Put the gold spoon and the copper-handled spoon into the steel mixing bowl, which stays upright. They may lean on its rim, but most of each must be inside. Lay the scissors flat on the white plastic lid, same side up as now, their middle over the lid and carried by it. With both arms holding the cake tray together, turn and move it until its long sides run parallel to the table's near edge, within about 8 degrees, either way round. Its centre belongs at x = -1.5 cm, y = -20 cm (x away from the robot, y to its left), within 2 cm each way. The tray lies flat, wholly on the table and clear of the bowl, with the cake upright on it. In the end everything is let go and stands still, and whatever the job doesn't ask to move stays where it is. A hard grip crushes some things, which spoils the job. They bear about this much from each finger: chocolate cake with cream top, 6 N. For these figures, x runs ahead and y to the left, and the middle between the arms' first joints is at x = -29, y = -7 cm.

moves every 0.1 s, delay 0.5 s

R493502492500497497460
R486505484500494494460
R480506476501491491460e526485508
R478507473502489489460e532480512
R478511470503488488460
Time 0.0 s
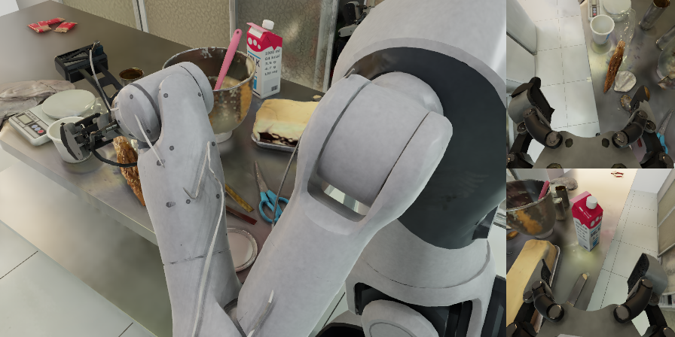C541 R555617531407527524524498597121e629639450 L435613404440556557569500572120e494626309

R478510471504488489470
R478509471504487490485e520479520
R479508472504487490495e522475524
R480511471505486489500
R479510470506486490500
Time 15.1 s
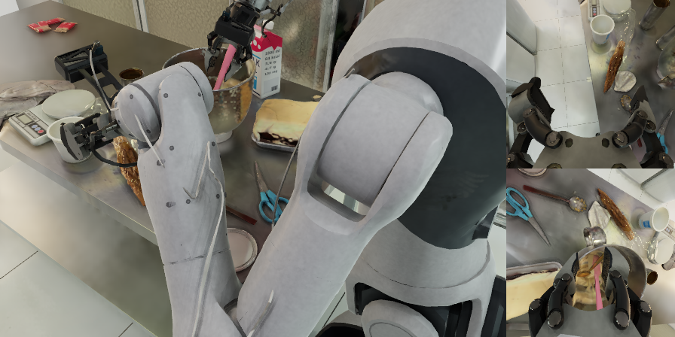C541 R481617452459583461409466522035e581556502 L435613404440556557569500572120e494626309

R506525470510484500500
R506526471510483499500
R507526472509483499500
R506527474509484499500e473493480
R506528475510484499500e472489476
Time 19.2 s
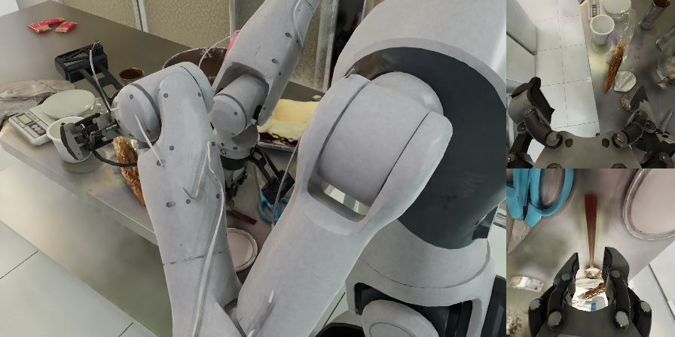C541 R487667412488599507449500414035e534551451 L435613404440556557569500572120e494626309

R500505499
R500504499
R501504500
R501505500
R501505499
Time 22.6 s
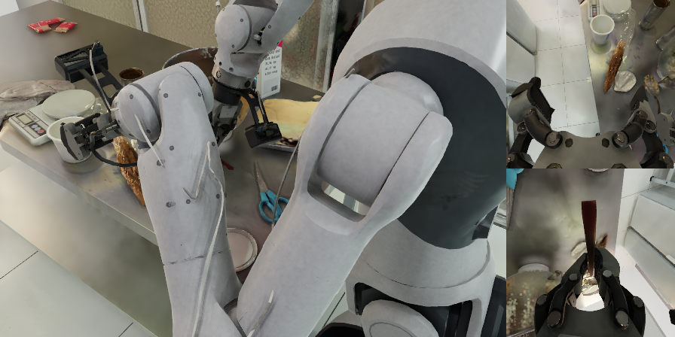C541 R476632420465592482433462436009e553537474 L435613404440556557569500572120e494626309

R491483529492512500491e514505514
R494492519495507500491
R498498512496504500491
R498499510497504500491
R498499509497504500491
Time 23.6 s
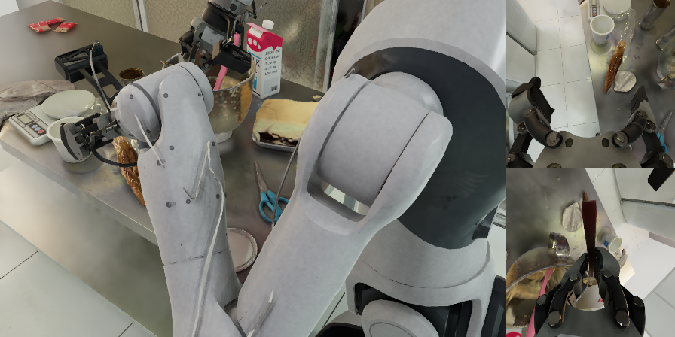C541 R467610441451583474421445474009e568535486 L435613404440556557569500572120e494626309

R499499502
hold
hold
hold
hold
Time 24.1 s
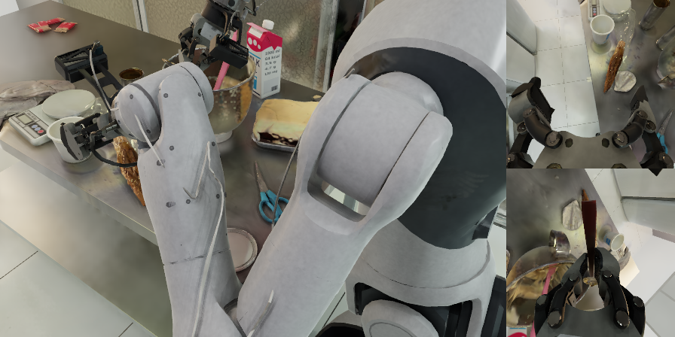C541 R467609444451583474419445478009e570535487 L435613404440556557569500572120e494626309

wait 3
R500502508496503499491
R500503515493507498491
R499508526488511497491
R498511530486512496491
R497516533484513496491
R496517530484513496491
R496520529484514496491
R495521527484513496491
R495523527484513496491
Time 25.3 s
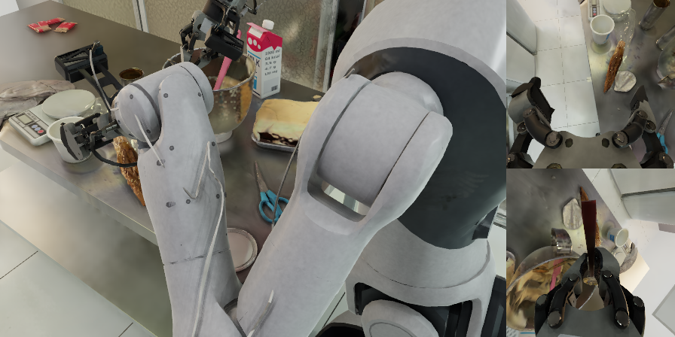C541 R466611453450581468416446497009e571539490 L435613404440556557569500572120e494626309

R496522526484513496491
R498515516490508498491
R497515512492506498491
R495514509491507498491
R495516511491507498491
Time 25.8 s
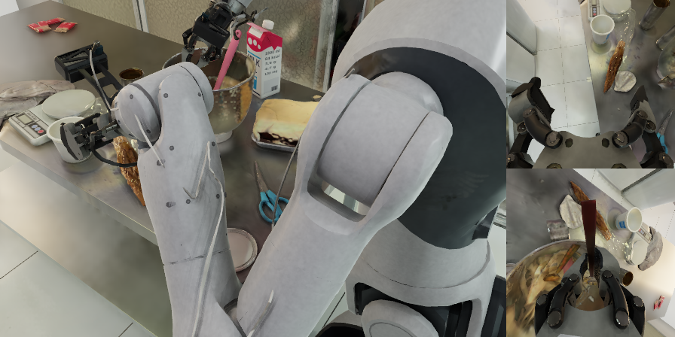C541 R463620466446573458416455530009e572548496 L435613404440556557569500572120e494626309

R497512507494505499491
R497510503494504499491
R497509500494504499491
R497509499494503499491
R497508498495503499491
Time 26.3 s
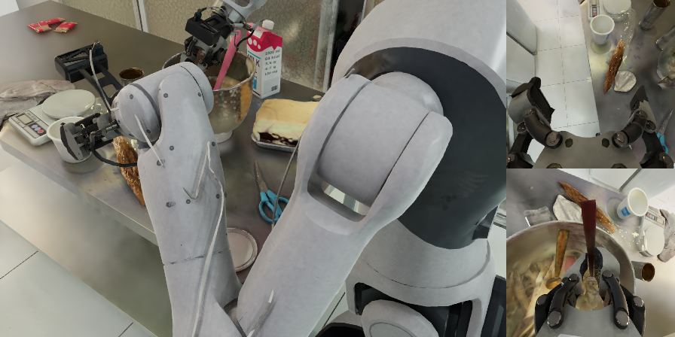C541 R461627474443568454420465548009e571556498 L435613404440556557569500572120e494626309

R497507499495503499491
R498507499496502499491
R498507499496502499491
R498505498497501499491
R499502498
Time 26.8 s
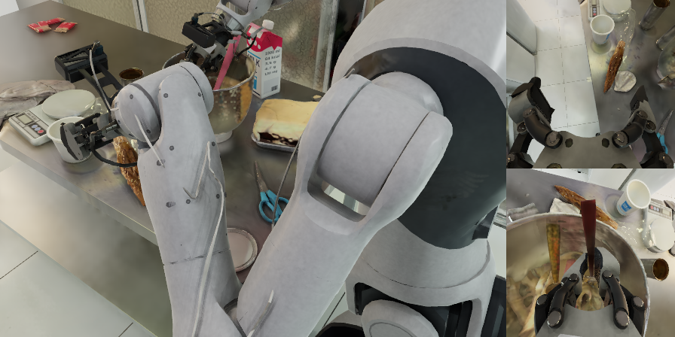C541 R460631475441564451423472557009e570560499 L435613404440556557569500572120e494626309

R499500498
R499500498
R499500498
R500500498
hold
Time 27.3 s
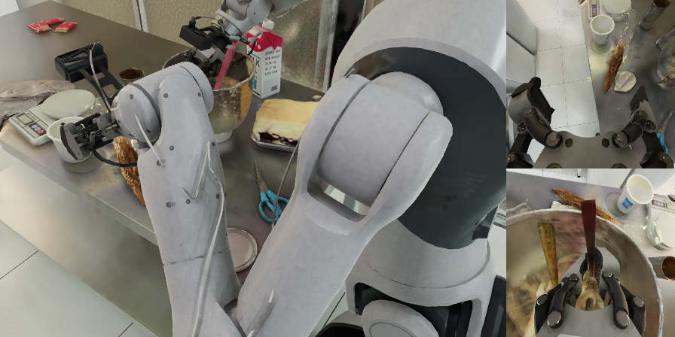C541 R459633475440563450424476560009e569562499 L435613404440556557569500572120e494626309

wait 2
R500500499499500500523 L500500500500500500467
R500499499500500500523 L500500500500500500467
R506489505499502500519 L503504503499502498477e491488489
R512479510499503500505 L506509505498504497495e488484486
R519475514497506499500 L507512505496505497500
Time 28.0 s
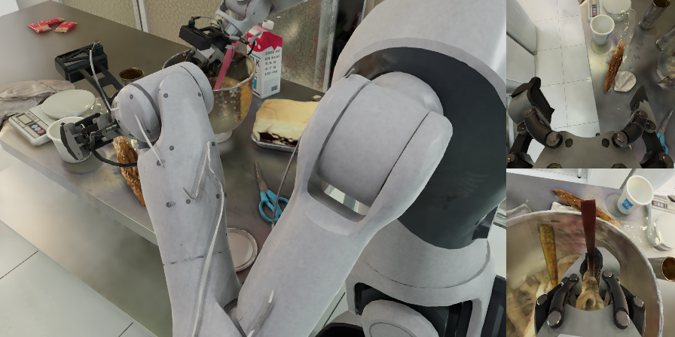C541 R459633475440563450424476560009e569562499 L435613404440556557569500572120e494625309

R525476514494508498500 L510514507496506495500
R524480512494508498500 L509512507497505495500e489487493
R526483512495508499500 L511513507496505495500e486483491
R529485510496508499500 L513516507494507495500
R533488510496508499500 L517518509494507494500
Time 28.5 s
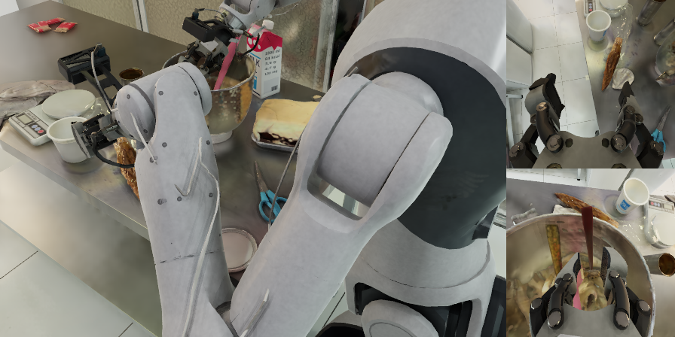C541 R463627477439562451427478564031e575559501 L437616405445560558572499569088e491622306

R533488509495508499500e546507506 L517518508494507494500e487486499
R534490509495509499500e547512504 L519517509494507494500e484482498
R534490509495509500500 L516516506493505495500
R534493507496508499500 L519515506494505494500
R535496508496508499500 L520515506494505494500e488489504
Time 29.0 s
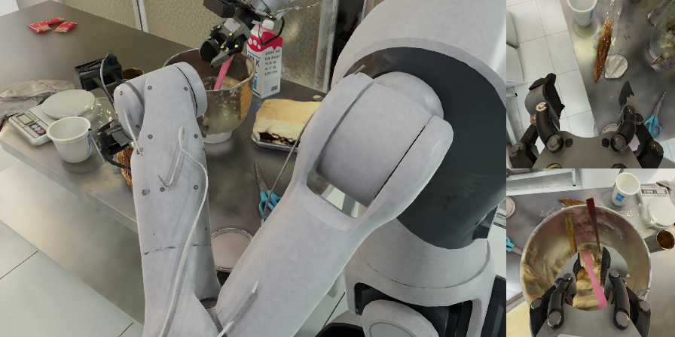C541 R476619482434559454436487575031e593556504 L444623409457569558579497562088e486617305

R535498507496508499500 L521515506494506495500e486485503
R535500508496509499500 L519514504493505496500
R534503507496509499500 L520514504493505496500
R533505507495508500500 L521514505494505496500e489491509
R533507507496508499500 L521514505494505496500e487487507
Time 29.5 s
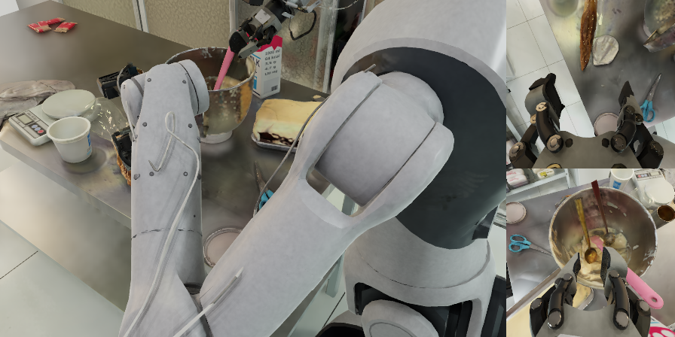C541 R493616485429558459447494585031e615562504 L454632413472579554584493553088e481613307

R533509507496508499500 L520514502493504497500
R532509506496508499500 L521513502493504497500
R532510506496509499500 L523513503494504496500
R532511506496509500500 L522512503494504496500e489489510
R532513506496508499500e528519469 L522513502494504497500e487485510
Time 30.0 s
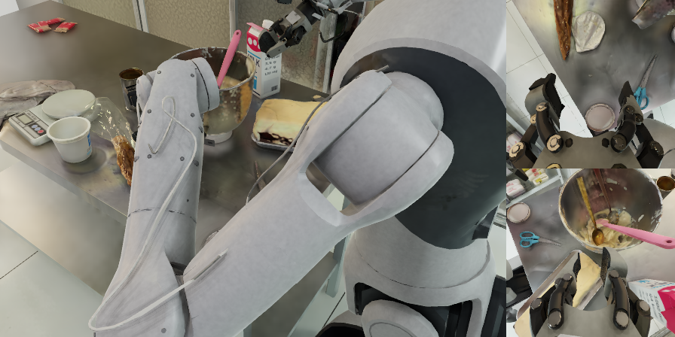C541 R510619489426558466459501591031e635575498 L465639415483587547588492546088e476609310

R532514506496508498500e526512469 L520512500494504498500
R533516505497509498500 L522512500494504497500
R533517505497509498500 L523512501493504497500
R533515504496509498500 L523512501493504498500e490490516
R533515505496509498500 L524512501494504498500e489486516
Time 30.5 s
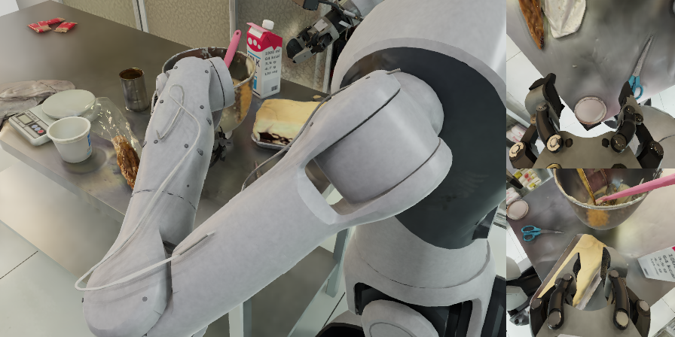C541 R526624492422557473473508596031e650590484 L476646416491592537591492541088e472606316

R533515505497509498500e517502466 L521511499494504499500
R533516505497509497500e516498466 L522511500494504499500
R533516504496509497500 L523511500494504498500
R533516504496510497500 L524511500493504498500e492490521
R534516504496510497500 L523512499493503499500e492487523
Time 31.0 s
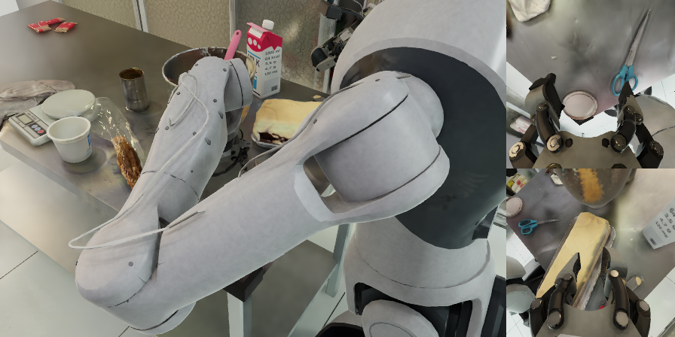C541 R542631495421559481487514598031e660596468 L487652415498596527593492536088e469604323

R534515504496509498500 L521511499494504501500
R534516504496510498500 L522511498494504500500
R521511504498507498500e505492482 L514507499496502500500
R518509503498506498500e504490486 L512506500496502500500e495488517
R520509502498506498500 L513506499496502501500e495485520
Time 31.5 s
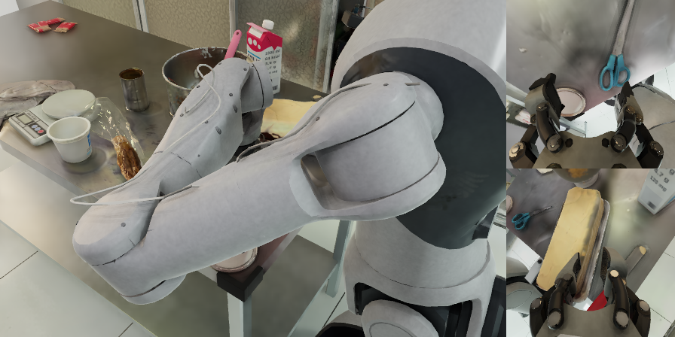C541 R558638497421561490503520598031e667596452 L499658415502599516594493532088e466601332

R522510502497506499500 L512506500496502501500
R513506502498504499500 L507504500
R510505502499503499500 L506504499498501501500
R510505501499503499500 L506505499497501501500e496485515
R511505501498504499500 L507504500497501501500e496481517
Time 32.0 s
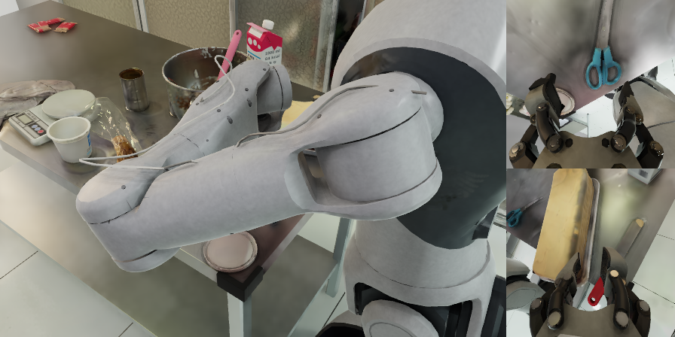C541 R569644498423563497515524596031e669594442 L508662414503600508596495528088e465598341

R510504502499503500500 L501503500498500503500
R508504502499502500500 L503503500
R507504502499502499500e502493498 L503503500499501501500
R507504500499502499500e502492498 L503502500e498486511
R507504500499502499500 L503502500498500501500e498483512
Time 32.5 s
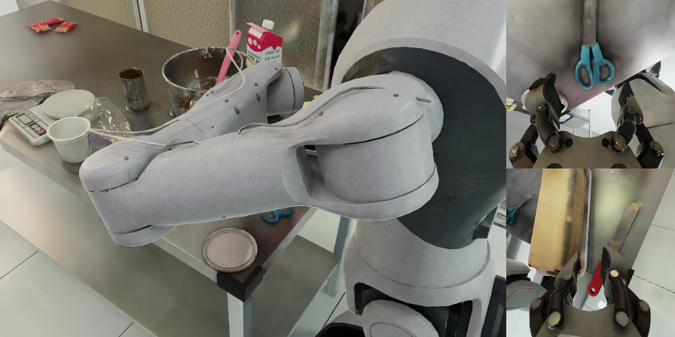C541 R575646499423564500521526594031e670593437 L511664414502600503596497527088e464594348

R506503501 L500502500
R504502501
R502501501
hold
hold
